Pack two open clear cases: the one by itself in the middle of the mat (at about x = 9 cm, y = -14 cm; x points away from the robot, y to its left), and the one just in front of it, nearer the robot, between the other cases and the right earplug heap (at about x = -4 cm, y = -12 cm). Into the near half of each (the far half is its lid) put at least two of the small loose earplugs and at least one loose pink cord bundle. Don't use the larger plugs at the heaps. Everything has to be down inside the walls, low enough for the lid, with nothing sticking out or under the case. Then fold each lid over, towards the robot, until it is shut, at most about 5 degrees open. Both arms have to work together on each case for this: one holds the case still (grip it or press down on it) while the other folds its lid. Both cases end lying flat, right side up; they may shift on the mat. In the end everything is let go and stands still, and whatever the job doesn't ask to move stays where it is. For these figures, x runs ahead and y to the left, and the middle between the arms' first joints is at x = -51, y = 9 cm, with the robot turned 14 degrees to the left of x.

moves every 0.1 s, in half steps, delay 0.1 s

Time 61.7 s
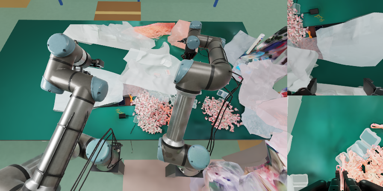C560 R591750462506599486591500541008 L437666387502589545400500505087

R536506311502434500492
R531512296502432500492
R521518285500432498492
R515524277500432498492
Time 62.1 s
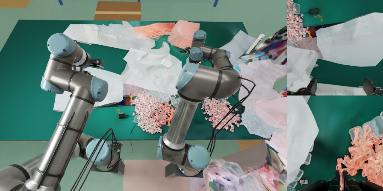C560 R595750441509599489577500564008 L437666387502589545400500505087

R504530274500432498492
R497536277498436498492
R489538286498440496492
R485540298498444496492
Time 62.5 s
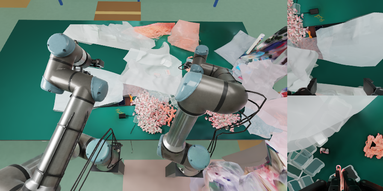C560 R596753414512599492556500583008 L437666387502589545400500505087

R483538319498450496492
R481536341498458496492
R482530371498466496492
R486524405498476498492
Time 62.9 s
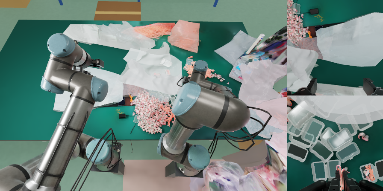C560 R594757392515599494537499593008 L437666387502589545400500505087

R489516439498484498492
R494510464498490500492
R498506482
R499502490
